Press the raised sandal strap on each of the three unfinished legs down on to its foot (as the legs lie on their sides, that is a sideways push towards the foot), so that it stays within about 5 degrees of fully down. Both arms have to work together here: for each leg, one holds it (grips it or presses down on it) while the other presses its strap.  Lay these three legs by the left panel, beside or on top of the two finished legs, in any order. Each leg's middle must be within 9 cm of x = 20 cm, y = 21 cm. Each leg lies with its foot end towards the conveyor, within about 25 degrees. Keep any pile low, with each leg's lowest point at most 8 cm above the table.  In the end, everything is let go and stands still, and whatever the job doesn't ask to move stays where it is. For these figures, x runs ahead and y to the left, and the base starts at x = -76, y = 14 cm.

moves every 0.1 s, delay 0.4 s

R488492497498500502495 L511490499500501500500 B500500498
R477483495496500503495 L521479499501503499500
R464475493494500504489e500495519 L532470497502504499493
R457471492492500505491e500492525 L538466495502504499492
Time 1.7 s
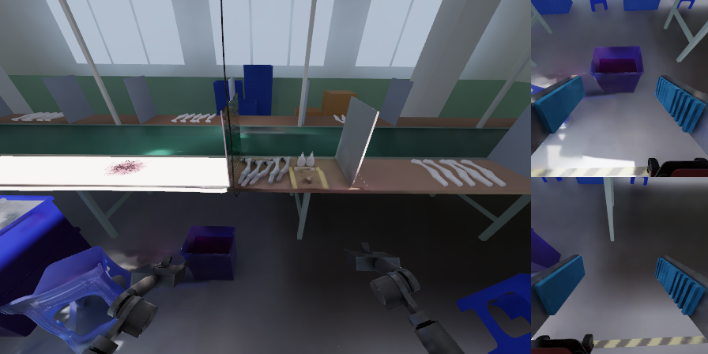C535 R597678363504570572600498496075e599635245 L408688356500566575600503498075e402638234 E500534

R457469491492499505488 L541463496502505499492
R458469491493499505490 L539464496502505499495
R455469491493499506488 L540463497502505499494
R454468491492500506490e482484532 L541462496501505499495e510499514
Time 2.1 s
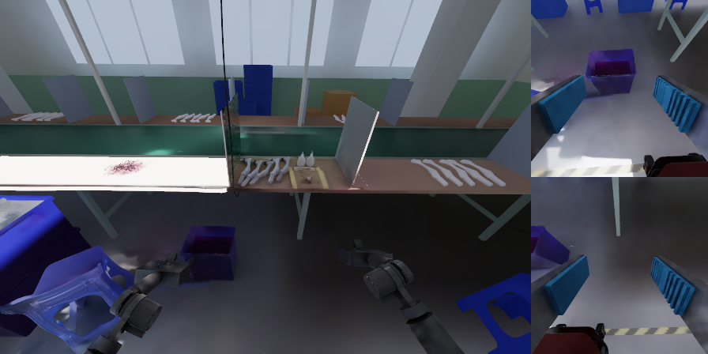C535 R585671360500575566600503496064e597634250 L418679355503566575600503493069e406638234 E500534

R455469491492500505488e483482532 L540462496502505499493e506499517
R456469491493499505490 L539463497502505499494
R455468491493499506488 L541462497502505499493
R455468491492499506491 L541461497502505499495
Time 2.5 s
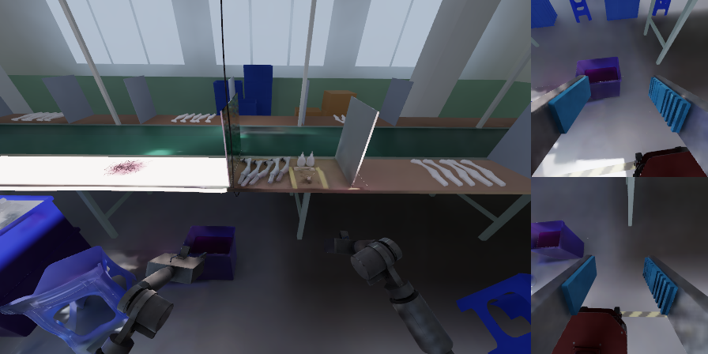C535 R566659356493582556599511496048e589630262 L436664352510564576599502485061e414638236 E500534

R455469491492499505488e482472528 L540463496502505499494e505494530
R454468490493499505490e485470527 L541462496502505499495e502492535
R471478494496499504488 L524476499502504500495
R485487498498500502490 L510489500
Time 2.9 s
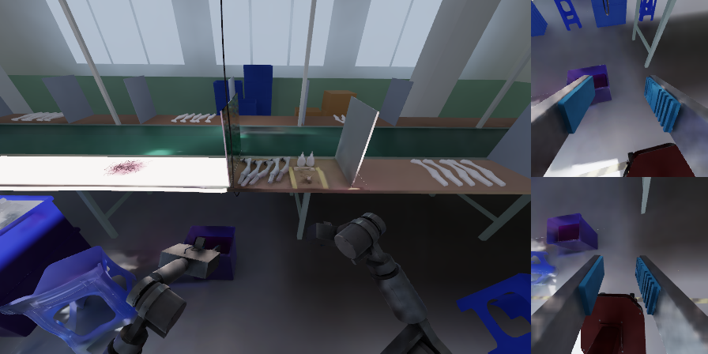C535 R546646352485587546598519495032e579621274 L454648350517563576597502477052e420637244 E500534

R490492498498500501500 L505494500
R490491498498500501500e507488512 L505493501e490497514
R489491498498500501500e510487513 L506493501e488497516
R490491498498499501500 L505494500501501500500
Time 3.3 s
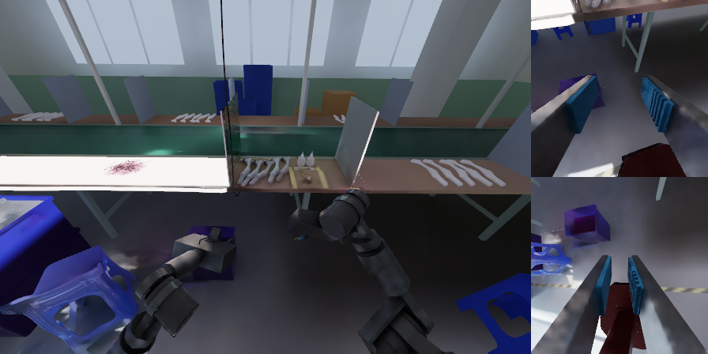C535 R530636349479590538596526494016e572611283 L467636348522561576596501471045e423635254 E500534

R490491498498500502500 L506493500
R490492498 L505494500500501499500
R490492498498500501494e504488509 L503495501e495498507
R490491498498500501494e506486511 L501498501e493499507
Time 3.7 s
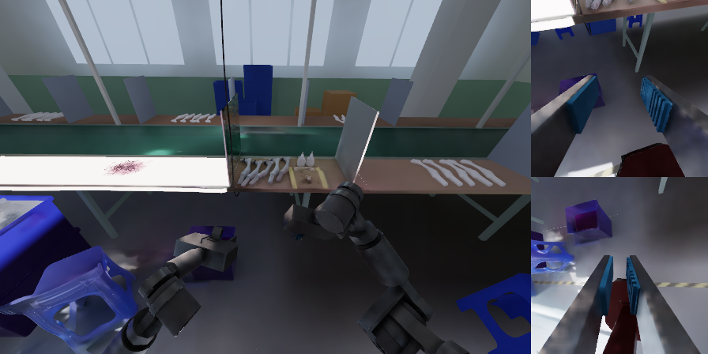C535 R525633348477591535596527493014e572607286 L469634348522561576596502472044e422634258 E500534

R491491499499500501500 L499498501
R490491498498500501500
R491492498498499501500
R492493498e503490507
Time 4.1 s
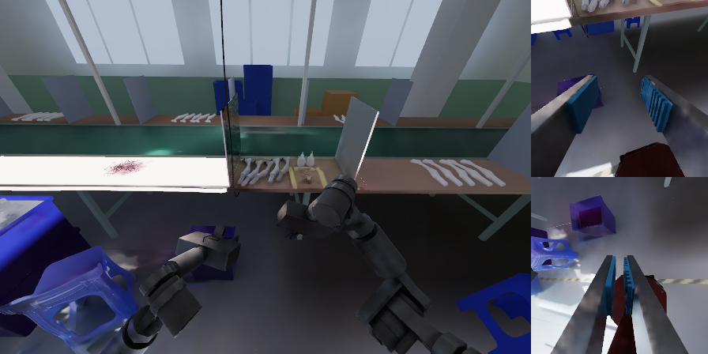C535 R520629346475591532595529492007e571603289 L471633347523561576596501471044e422633260 E500534

R493493498499500501500e505490507
R495494499
R495494500499500501500
R495495499 Le495499503
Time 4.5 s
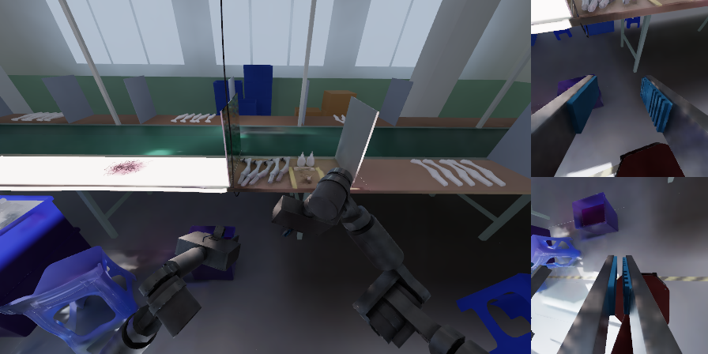C535 R516627346473592529595531491006e570600291 L471633347523561576596501470044e421633260 E500534

R497497500 Le495499503
R498497500499500500495e506493505
R497496499499500500495e507491506
R498496500
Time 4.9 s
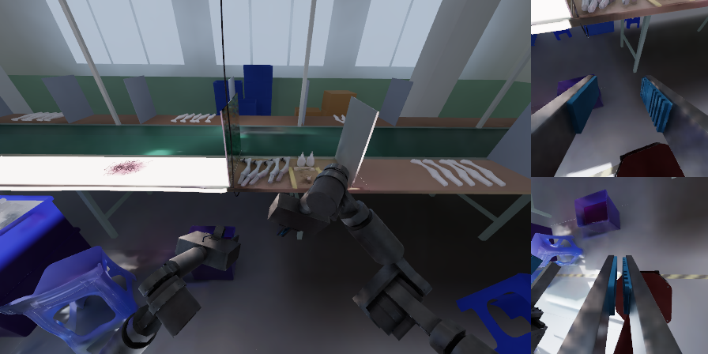C535 R513624345472592528594532491006e570596293 L471632348523561576596501471044e421633260 E500534

R498496500500500501500
R498496500
R498497500
R498497500499501500500
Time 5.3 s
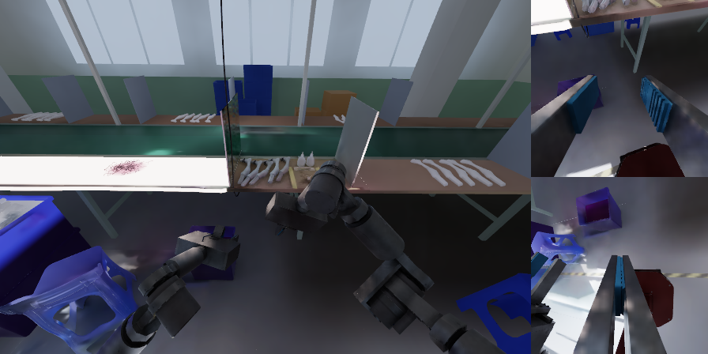C535 R511623344471592527594532491000e571594294 L471632348523560576596501471044e420633261 E500534

R498497500e503492504
R498497500e504493504
R498497500
R498496500499500500500
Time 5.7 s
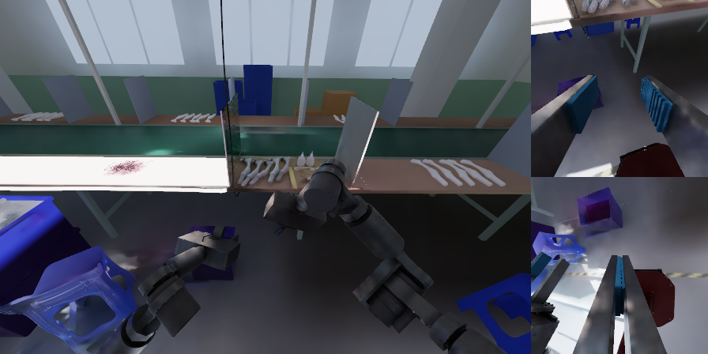C535 R510622344470592526594533490000e571593294 L471632348523560576596501471044e420633261 E500534

R498497499
R497497499
R498497500500500501500
R499497500
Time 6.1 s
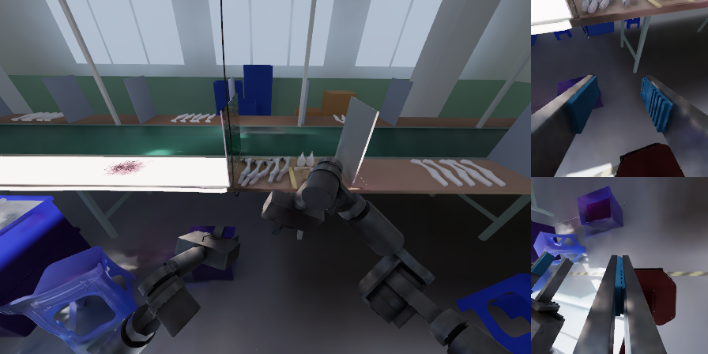C535 R508622344470592525594534490000e570592295 L471632348523560576596501471044e420633261 E500534

R500498500
hold
hold
R502499501
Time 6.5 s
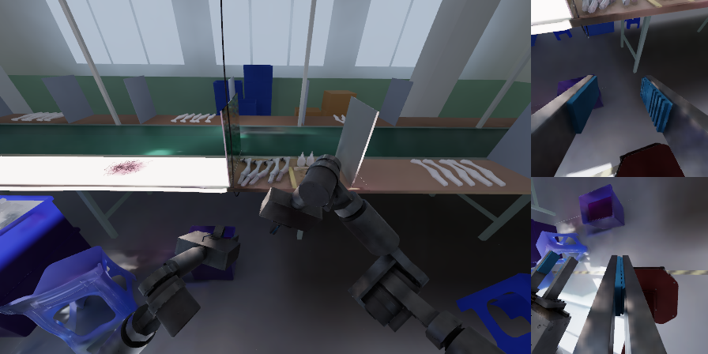C535 R507621344469592525593534489000e567592294 L471632348523560576596501471044e420633261 E500534

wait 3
B505500499
B510499499
B515499498
B517499497
B518499497
B518499497
B518499497
B518499497
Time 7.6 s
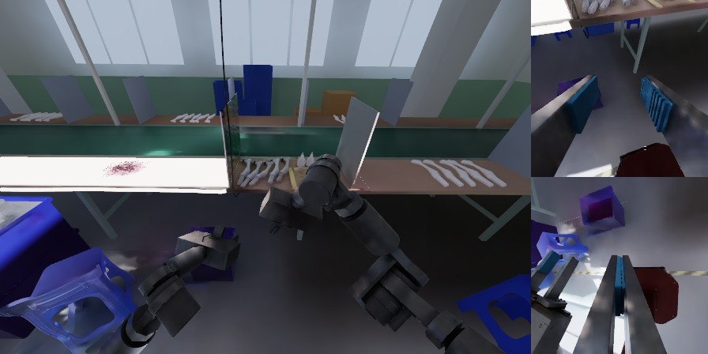C535 R507619345469592524593535490000e568590295 L471631348523560576596501471044e421631262 E500534

B518499497
B518499497
B518499497
B518499497
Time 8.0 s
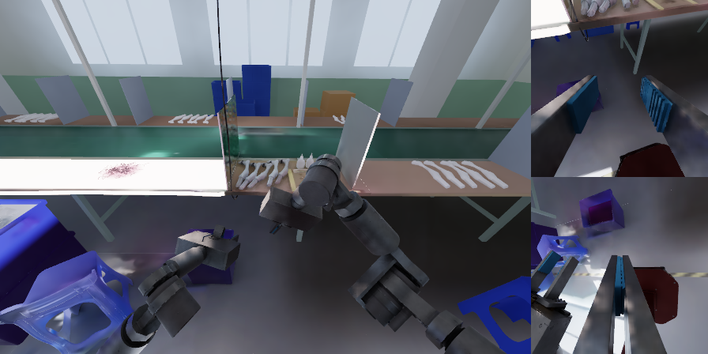C535 R508618345469592525593535489000e569590295 L472630349523560576596501470044e421631263 E500534

B518499497
B518498497
B518498497
B518498497
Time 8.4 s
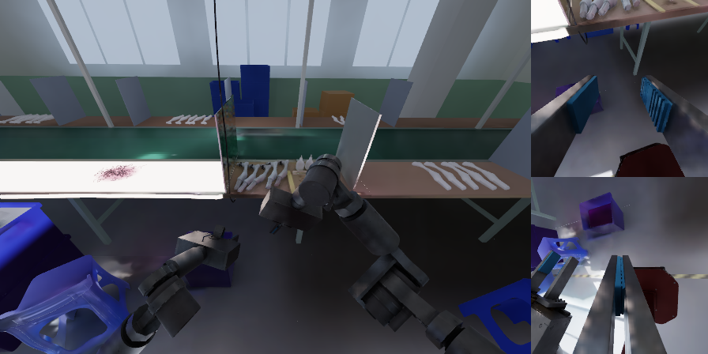C534 R508617348469592524593535490000e570588299 L472629352523560576596501471044e422629265 E500534

B518499497
B518499497
B518499496
B518499496
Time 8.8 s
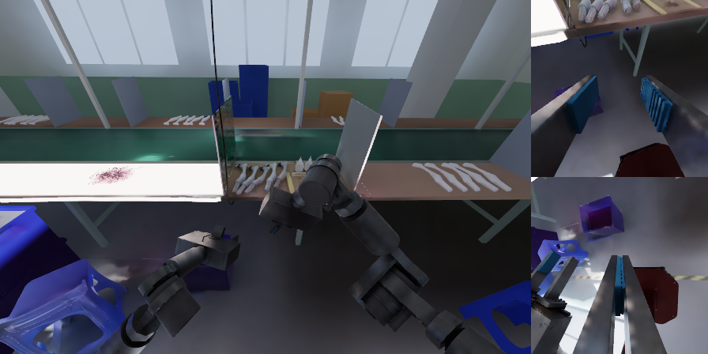C535 R508615345469592525593535490000e569586296 L472627349523560576596501471044e422627262 E500534

B518499497
B518499497
B518499497
B518499497
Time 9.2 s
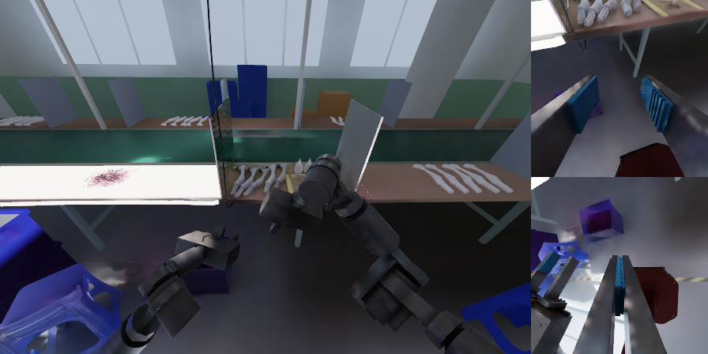C535 R505612346469592525593535489000e565584297 L469624350523560576596501470044e418625264 E500534

B518499497
B518498497
B518498497
B518498497
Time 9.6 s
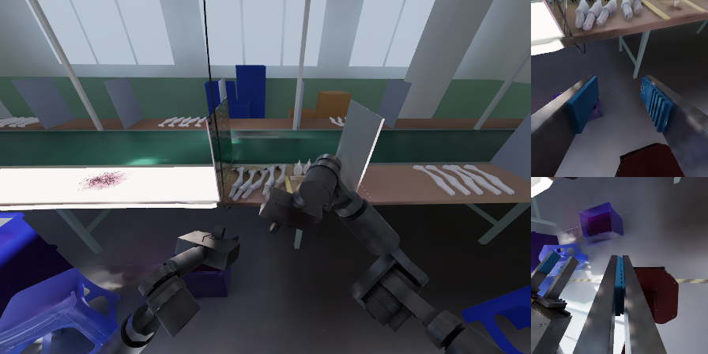C534 R504614348469592525593535490000e565585298 L468626352523560576596501471044e417627265 E500534

B518499497
B518499497
B518499497
B518499497
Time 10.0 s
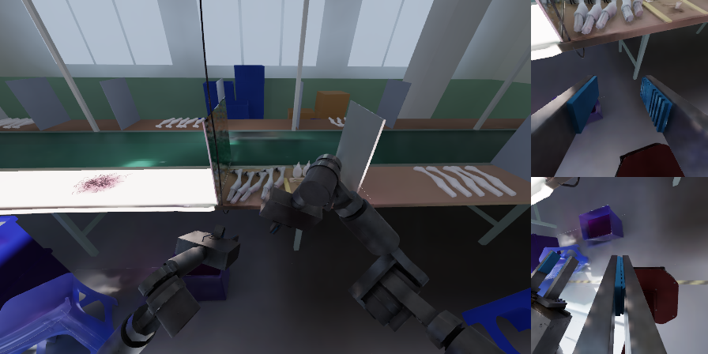C534 R507617346469592525593535489000e568588296 L471629350524560576595501470044e420630264 E500534

B518499497
B518499497
B518499496
B518499496
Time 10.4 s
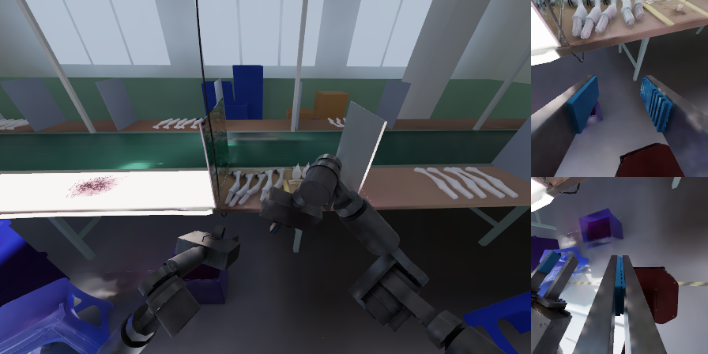C534 R509616344469592525593535489000e569587294 L473628348523560576595501470044e422628262 E500534

B518499497
B518499497
B518498497
B518498497
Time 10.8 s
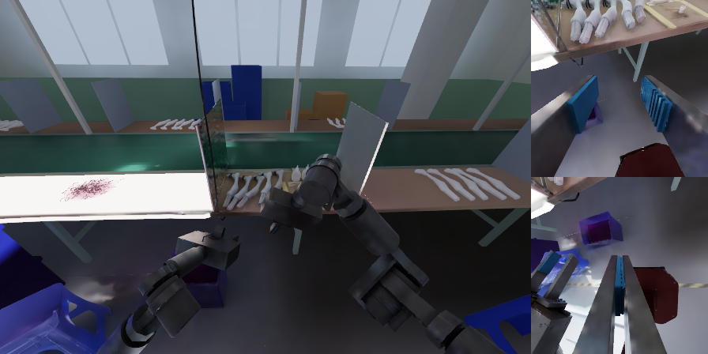C534 R507616345469592525593535489000e567588295 L471628349523560576595501470044e420629263 E500534

B518498497
B518499497
B518499497
B518499497
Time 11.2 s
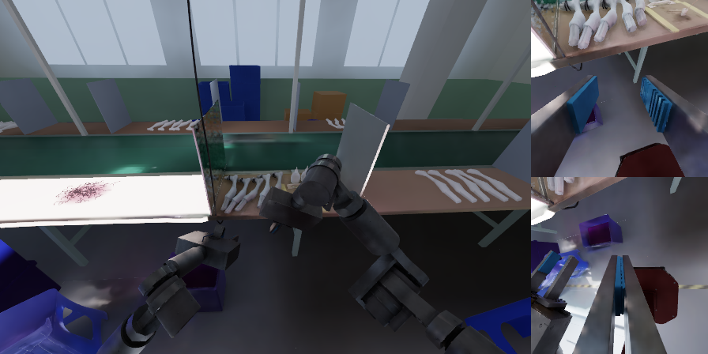C534 R507620343469592525593535490000e567592293 L471632347523560576596501471044e420633260 E500534

B518499497
B518499497
B518499497
B518499497
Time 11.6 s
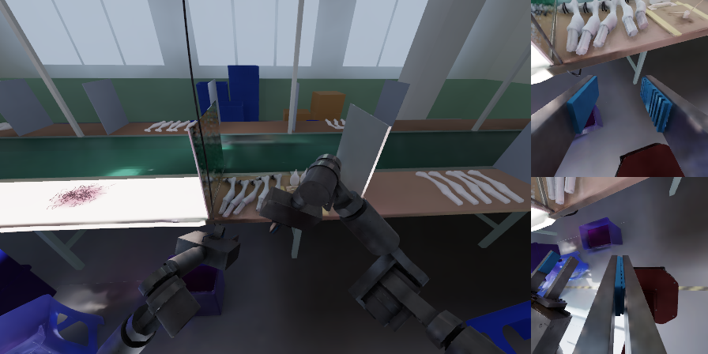C535 R508618348469592524593535490000e569589299 L472630352522560576596501471044e422631265 E500534

B518499497
B518499497
B518499497
B518498496
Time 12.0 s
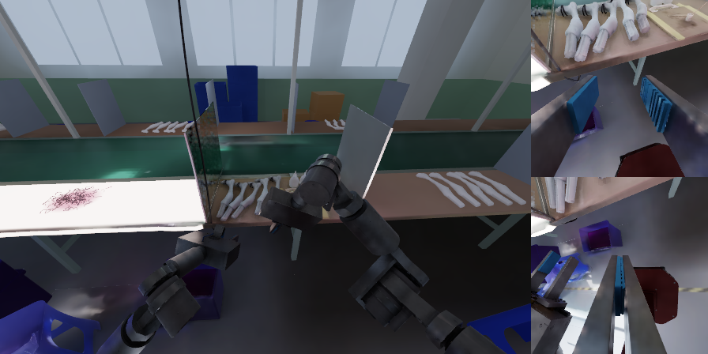C534 R510616347469592525593535490000e571587297 L474628351523560576596501471044e423628264 E500534

B518498496
B518498497
B519499497
B519499497
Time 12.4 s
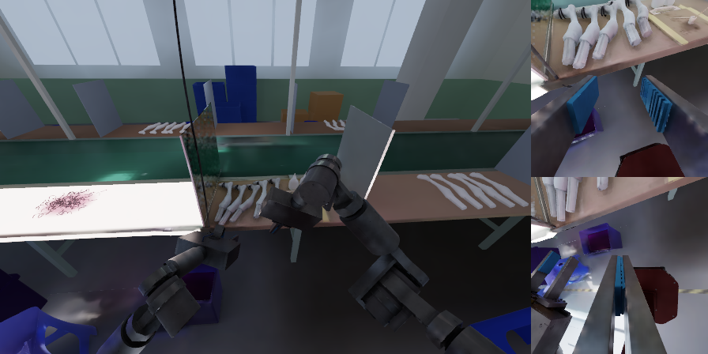C534 R504618346469592525593535488000e564589295 L468630350524560576595501469044e416630264 E500534

B519499497
B518499497
B518499497
B518499497
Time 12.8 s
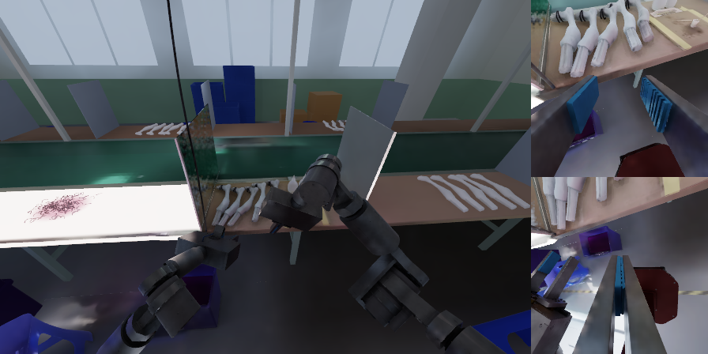C535 R506617345469592525593535489000e567588295 L470629349523560576595501470044e419630263 E500534

B518499497
B518499497
B518499497
B518499497
